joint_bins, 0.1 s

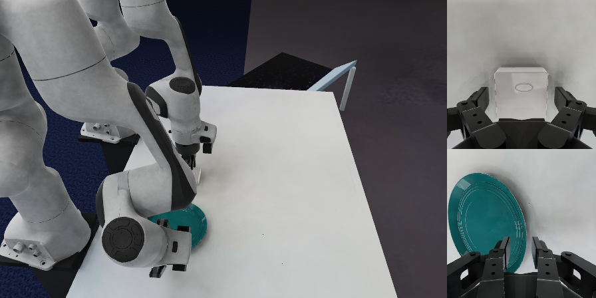R joints 19 5 -36 -163 58 142 -116, 291 -271 49, 0 50 -86, 1 -86 -50, 26. L joints -35 12 -1 -160 1 172 -83, 299 31 23, 0 0 -100, 1 -100 0, 76. Camera 482 -734 792, -7 76 -65, 100 10 0

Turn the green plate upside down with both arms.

128 129 129 128 131 128 126 79 135 122 118 127 115 126 138 228
